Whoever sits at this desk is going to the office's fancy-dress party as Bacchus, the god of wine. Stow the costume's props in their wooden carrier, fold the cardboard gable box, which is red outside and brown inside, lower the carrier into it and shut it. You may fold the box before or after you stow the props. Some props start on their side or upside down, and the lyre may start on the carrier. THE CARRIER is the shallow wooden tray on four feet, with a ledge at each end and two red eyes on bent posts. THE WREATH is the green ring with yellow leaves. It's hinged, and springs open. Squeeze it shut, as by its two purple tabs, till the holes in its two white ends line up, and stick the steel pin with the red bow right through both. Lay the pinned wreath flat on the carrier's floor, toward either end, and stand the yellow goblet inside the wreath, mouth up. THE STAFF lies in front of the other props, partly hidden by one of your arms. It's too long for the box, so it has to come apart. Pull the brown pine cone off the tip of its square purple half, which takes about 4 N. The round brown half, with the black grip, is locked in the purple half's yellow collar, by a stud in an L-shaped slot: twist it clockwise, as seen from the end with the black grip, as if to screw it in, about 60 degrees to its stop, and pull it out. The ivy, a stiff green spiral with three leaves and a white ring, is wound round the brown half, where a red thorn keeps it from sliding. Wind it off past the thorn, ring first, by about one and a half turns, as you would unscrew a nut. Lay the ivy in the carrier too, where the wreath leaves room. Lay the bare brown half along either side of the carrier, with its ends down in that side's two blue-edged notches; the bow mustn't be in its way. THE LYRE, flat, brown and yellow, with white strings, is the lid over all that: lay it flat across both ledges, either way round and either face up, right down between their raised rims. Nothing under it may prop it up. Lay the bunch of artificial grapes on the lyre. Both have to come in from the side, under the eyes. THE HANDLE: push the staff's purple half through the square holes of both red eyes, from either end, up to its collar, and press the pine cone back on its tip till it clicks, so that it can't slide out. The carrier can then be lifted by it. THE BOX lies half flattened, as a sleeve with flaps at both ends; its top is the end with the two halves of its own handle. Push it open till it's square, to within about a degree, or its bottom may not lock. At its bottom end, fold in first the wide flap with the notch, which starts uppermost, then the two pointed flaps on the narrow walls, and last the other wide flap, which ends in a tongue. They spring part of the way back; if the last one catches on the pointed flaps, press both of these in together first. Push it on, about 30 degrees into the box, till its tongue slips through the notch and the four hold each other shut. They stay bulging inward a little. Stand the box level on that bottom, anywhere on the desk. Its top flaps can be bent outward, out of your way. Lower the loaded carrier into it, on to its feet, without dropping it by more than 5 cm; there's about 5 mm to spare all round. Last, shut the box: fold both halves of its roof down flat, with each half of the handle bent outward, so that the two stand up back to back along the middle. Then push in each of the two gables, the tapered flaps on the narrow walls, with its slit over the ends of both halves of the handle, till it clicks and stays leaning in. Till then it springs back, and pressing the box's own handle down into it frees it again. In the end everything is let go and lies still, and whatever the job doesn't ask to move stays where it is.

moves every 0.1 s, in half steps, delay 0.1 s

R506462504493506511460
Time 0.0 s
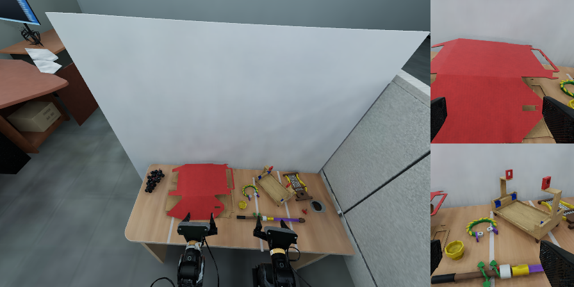C547 R561698322510531595599508487099 L484700327512530595599485493100

R511426507483514521460
R508420534484510525460
R502440558490506525474
R498466564493500520487
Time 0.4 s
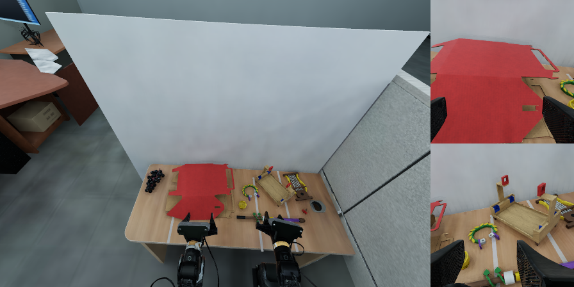C547 R562687326510540591597518481043 L484700327512530595599485493100

R519478567501506516500
R539484572505512512500
R551488573505516510500
R566498564502520506500
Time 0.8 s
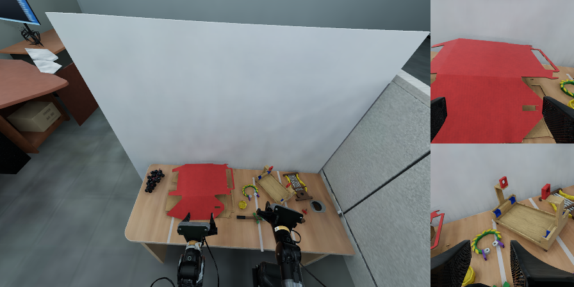C547 R565687337512543590593526475040 L484700327512530595599485493100

R576506553500526502500
R581514543498528500500
R582522531494528498500
R584528522492530497500
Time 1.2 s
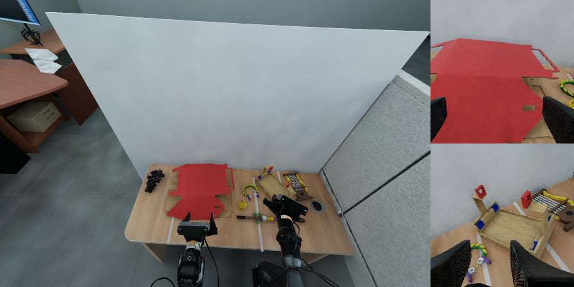C547 R577690344524546586588528461040 L484700327512530595599485493100

R575526515490526497500
R575532507488528497500
R576538501484528497500
R566534498486526497500
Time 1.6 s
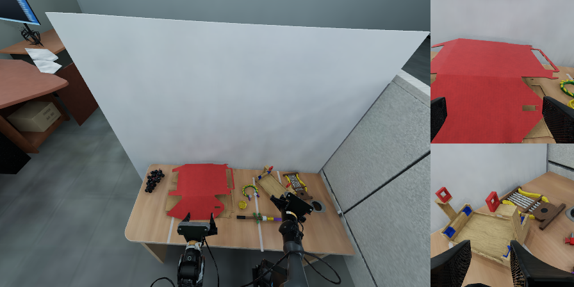C547 R588697345535552578581525447040 L484700327512530595599485493100

R563538490482528495500
R565544484478530495500
R557540482478526497500
R552548474474524500500
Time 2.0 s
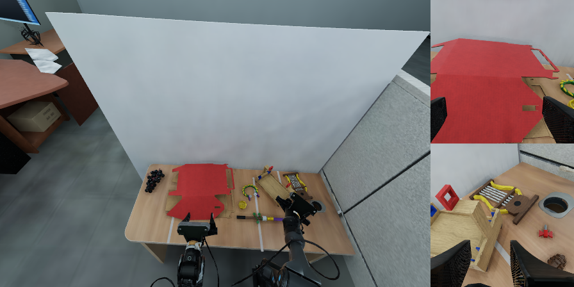C547 R598705342546560565571518432040 L484700327512530595599485493100

R552552470474522500500
R544544475478518499500
R547546479478518499500
R551548483476518500500
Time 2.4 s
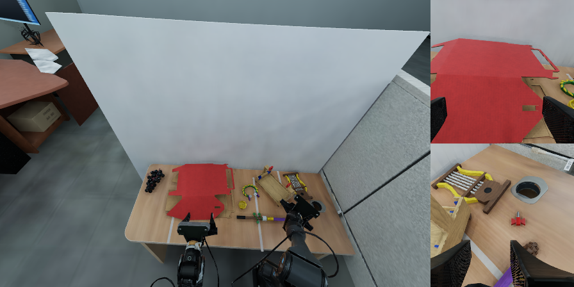C547 R604713338552568551563510423040 L484700327512530595599485493100

R551550485478518499500
R546540501484512499500
R539530513492506499500
R536520522
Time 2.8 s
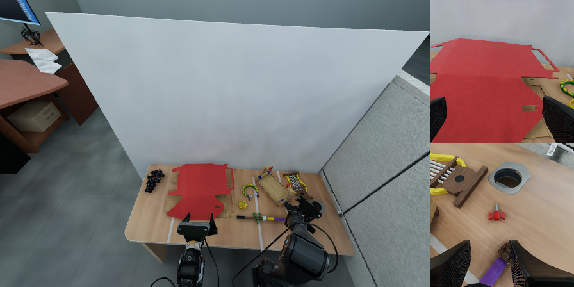C547 R611721336555574539557502418040 L484700327512530595599485493100

R530516522498502498500
R525514518
R521510517
R521508513
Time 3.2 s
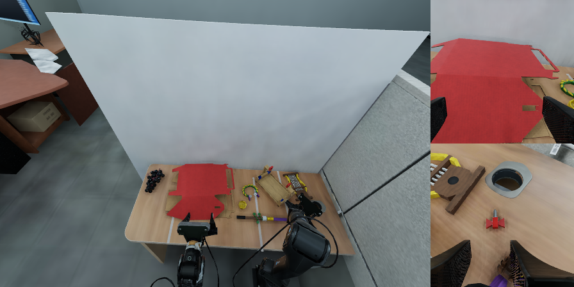C547 R614724339555574538556501417040 L484700327512530595599485493100

R519508513498500498500
R519508513
R517508511
R515504509
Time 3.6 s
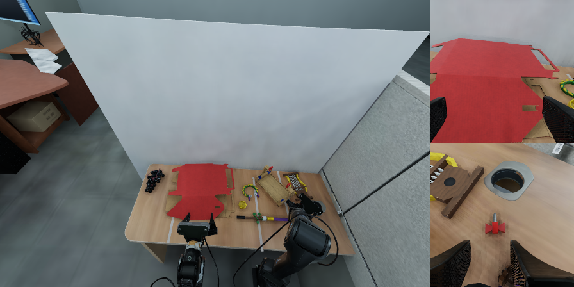C547 R616726341555575538556501417040 L484700327512530595599485493100

R510500505
R508498503
R508498503
R508498503
R508498503
R506498502
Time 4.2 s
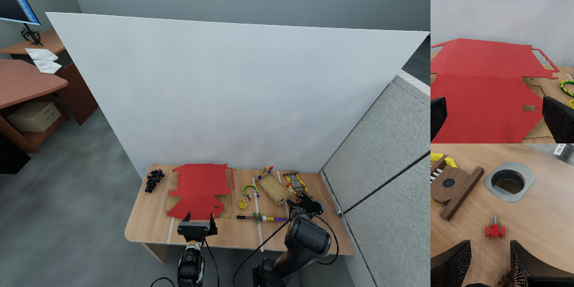C547 R617726341555574538556501417040 L484700327512530595599485493100

hold
hold
L512486503485504493479
L525472508473510486479
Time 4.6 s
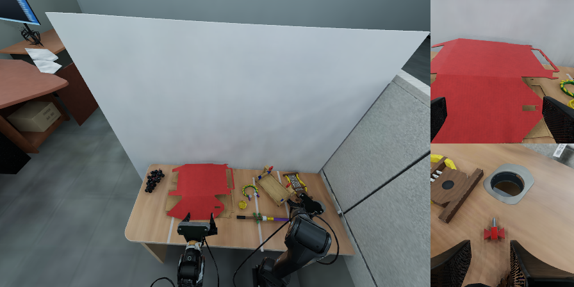C547 R617726341556574538556500417040 L484700328512532594599485493090

L537460518463512482489
L544456523458510479500
L548462533455508483500
L553468541451504483500
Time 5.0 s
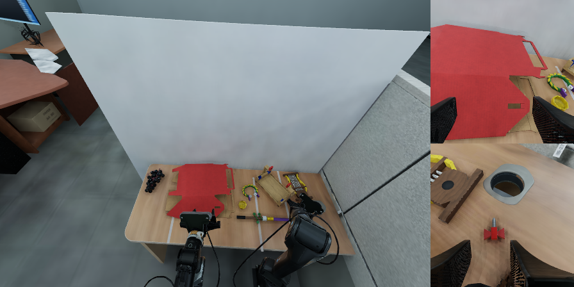C547 R617726341556574538556500417040 L490693331521550584596474491079

L560476550451500489500
L560482556454496495500
L545490543468494498500
L549498543472494502500
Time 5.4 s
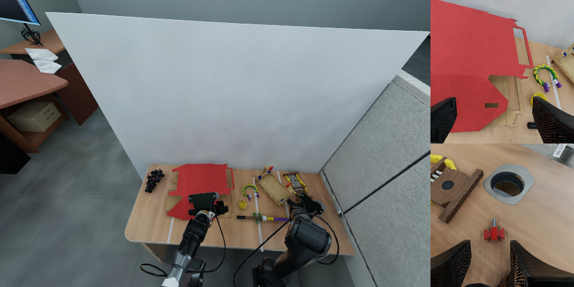C547 R617726341556574538556500417040 L500690339524569569595468499079

L557506544472492504500
L564508552470492506500
L568514552472490508500
L569520547475490510500
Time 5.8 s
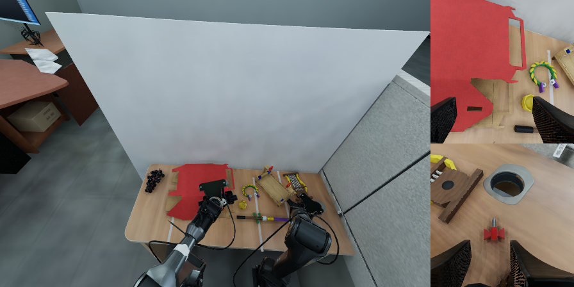C547 R617726341556574538556500417040 L509692347519580557596472507079

L571524543479488511500
L550518531485490509500
L550522527489490509500
L556528526489490511500
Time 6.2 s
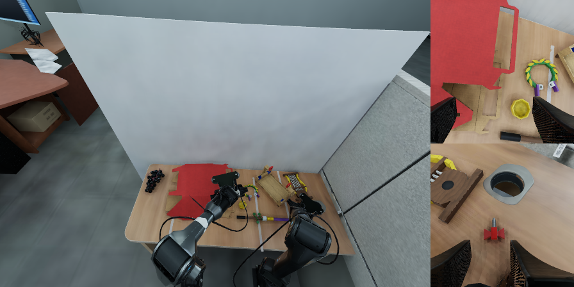C547 R617726341556574538556500417040 L519695352512586550596478514079

L568534529489490513500
L552526523493492511500
L551530519495490510500
L555536516495490512500
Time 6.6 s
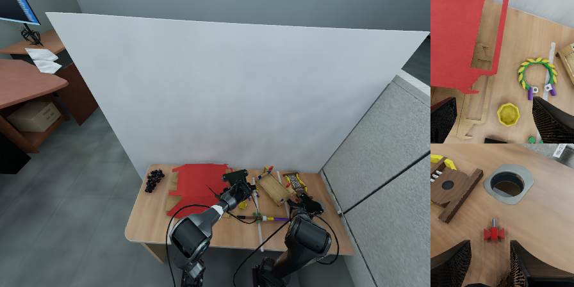C547 R617726341556574538556500417040 L529701356505589546597484519079

L567544518495488514500
L549532513497492510500
L547534509499490510500
L551540507501490512500
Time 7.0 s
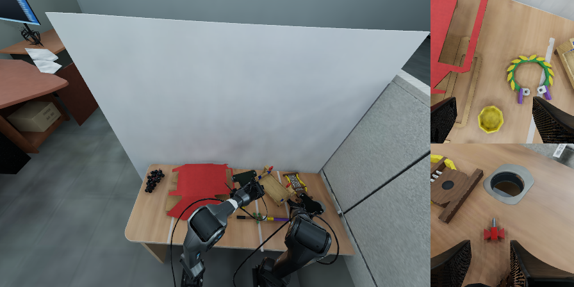C547 R617726341556574538556500417040 L538707359499590544597490524079

L563550508501488514500
L546538505501492512500
L540536501503492512500
L538532501503492510500
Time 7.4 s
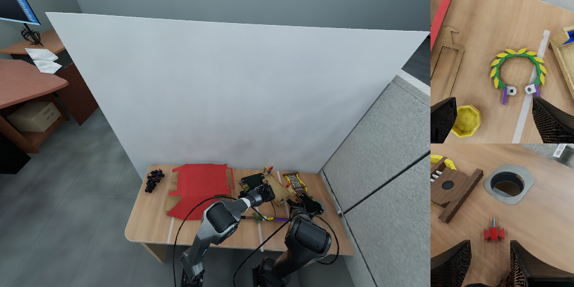C547 R617726341556574538556500417040 L547714360492589544596495528079

L534530500503492510500
L530528498503494508500
L524524498505494508500
L522520499505494508500
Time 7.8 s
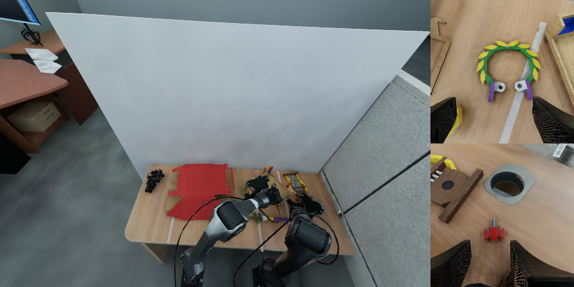C547 R617726341556574538556500417040 L553720360487588545595498531079

L514512499502496506500
L510510497502496506500
L508508497502496504500
L510510497502496504500
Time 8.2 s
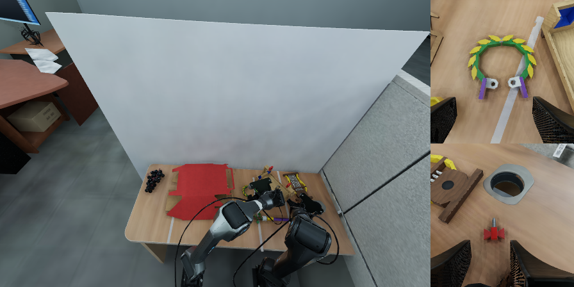C547 R617726341556574538556500417040 L555722359485588546595499532079

L506506498
L504502500
hold
hold
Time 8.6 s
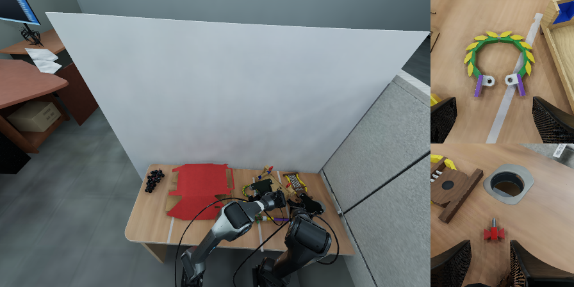C547 R617726341556574538556500417040 L556723359485588546595499533079

hold
hold
hold
hold
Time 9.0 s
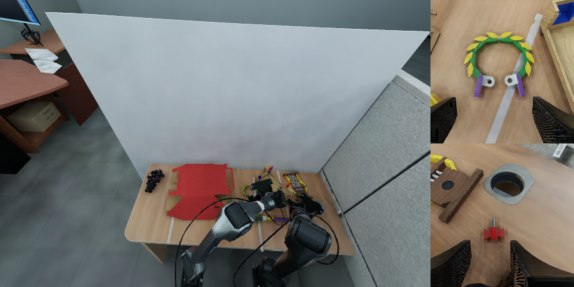C547 R617726341556574538556500417040 L556723359484587546594500533079

hold
hold
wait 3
R508510505500498500500 L500514506
R515520509500496500500 L503526512
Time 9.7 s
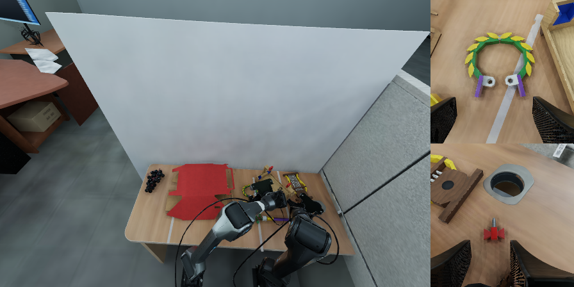C547 R618726341556574538556500417040 L556723359483587546594501533079

R519524513500494500500 L505532514500500502500
R513516511500494500500 L507524514
R509514509 L505516514
R507514510500494502500 L503512514
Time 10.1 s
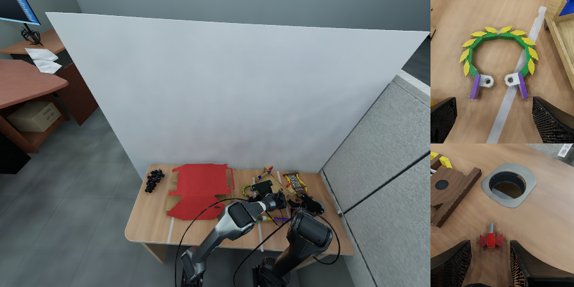C547 R620729343555574539558499419040 L557728360481587546594503533079

R509516507 L501512514
R509514507 L499514514
R507514510500494502500 L497514514
R507516508500494502500 L497514512
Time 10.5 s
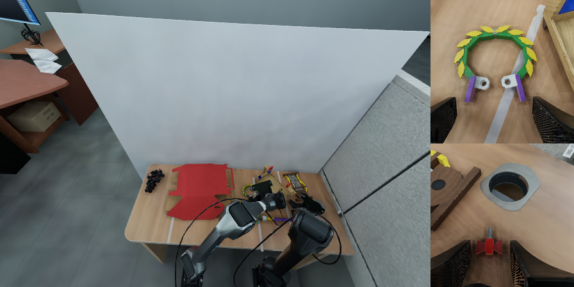C547 R622731344554574540560499420040 L557730361481587546594503533079

R502512506 L497512510
R498508504 L496510506
R498504502 L496506504
R498504500 L496506504
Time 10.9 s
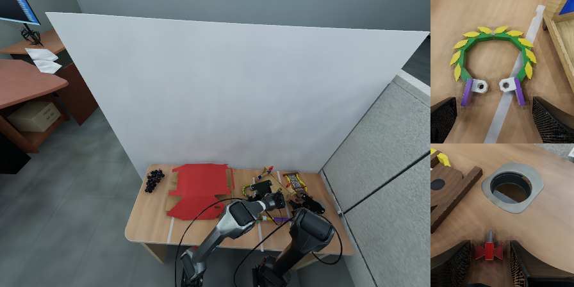C547 R623732345554574541561500421040 L557730362482587547594502533079

R496504500 L496506504
R496504500 L496504504
R496504500 L496504502
R498504500 L496504500
R496504498 L498504500
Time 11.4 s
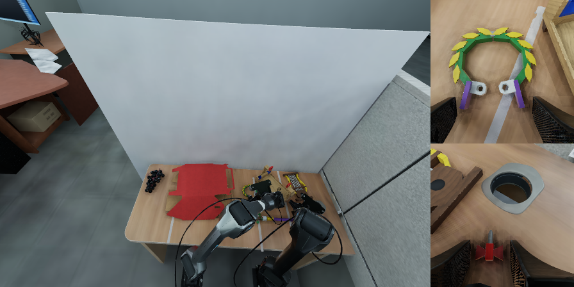C547 R623732345554574541561500421040 L557731363482587547594501533079

R496502498
R496502498
R496502498
R498502498
R498502498
R498502498500500502472 L500500500500500500460
R498502498500500502472 L500500500500500500460
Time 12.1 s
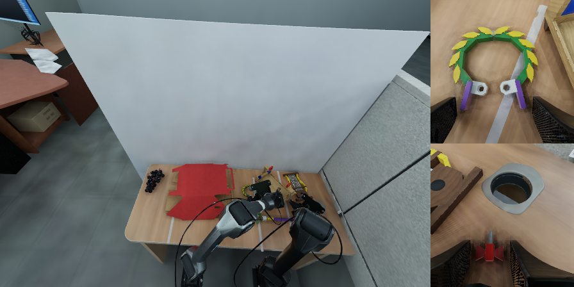C547 R623732345554574541561500421028 L557731363482587546594502533065

R496502500500500502484 L500500500500500500460
R496502500500500502488 L500500500500500500469
R498502500500500502488 L500500500500500500481
R496502500500500502488 L500498500500500500488
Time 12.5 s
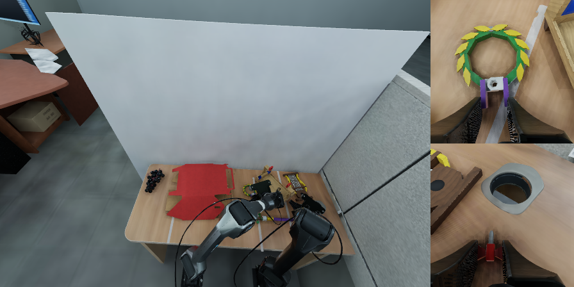C547 R623732345553574541561500421025 L557731363482587546594502533027

L500500500500500500488
L500500500500500500488
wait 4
R498474498 L500474500
R496450496502500502490 L498448498500504500490
R481438491511504511490 L492446497502518502490
R473434488523508518490 L488450497504532502490
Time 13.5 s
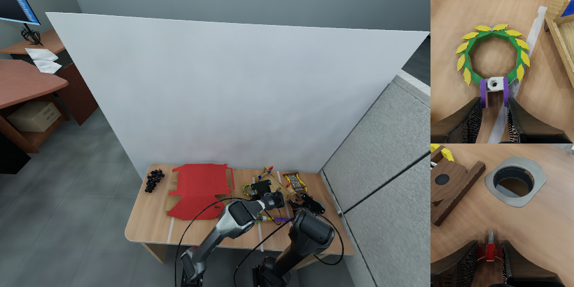C547 R620730344548577541561504421025 L556727362483587547595503530027

R463440480530512526490 L484464495504544504490
R454450473528512530490 L484476495504550506490
R444456468528514534490 L486476497504552506490
R440458466526514534490 L488474497504552504490
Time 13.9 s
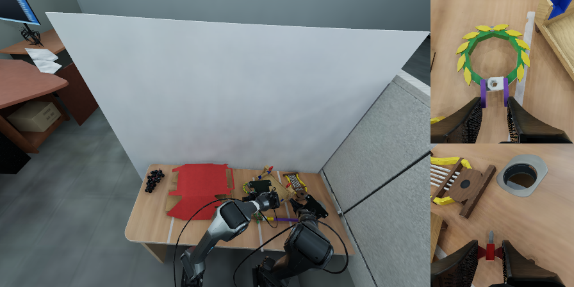C547 R611722341537578551554528420025 L552724361491586550600506506027

R435460464524514534490 L488474499506550504490
R431464463520512535490 L488474497506550504490
R454474471514508523490 L494478498504536502490
R452478471511508521490 L494478498504534502490
